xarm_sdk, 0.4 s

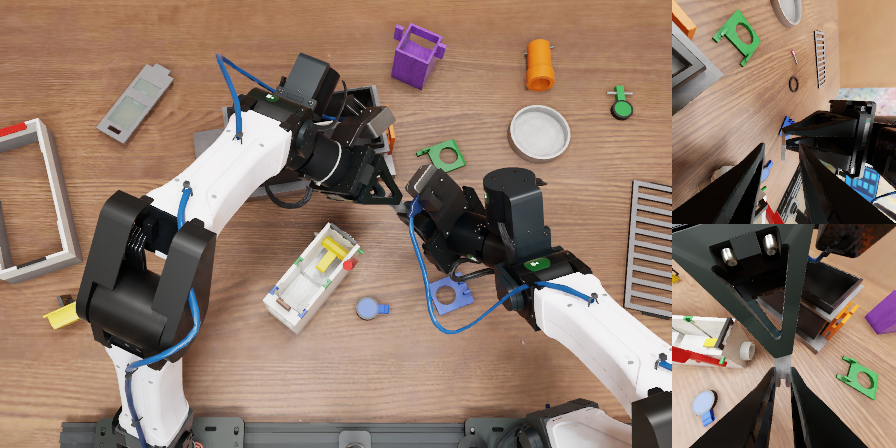R 305 -73 99, 48 64 -60, 81 -58 2, 15. L 325 -40 116, -19 -76 -62, -37 -53 76, 36. Camera 28 35 895, 31 -1 -95, 0 -100 1
right.set_servo_cartesian([305.2, -73.2, 99.4, 177.8, -53.0, 56.3])
right.set_gripper_position(140)
left.set_servo_cartesian([324.6, -40.0, 116.0, 129.1, -10.1, -22.4])
left.set_gripper_position(325)

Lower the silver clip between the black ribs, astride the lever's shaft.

right.set_servo_cartesian([305.4, -73.2, 99.6, 177.8, -53.0, 56.3])
right.set_gripper_position(0)
left.set_servo_cartesian([325.1, -40.4, 117.5, 129.0, -10.5, -22.4])
left.set_gripper_position(0)
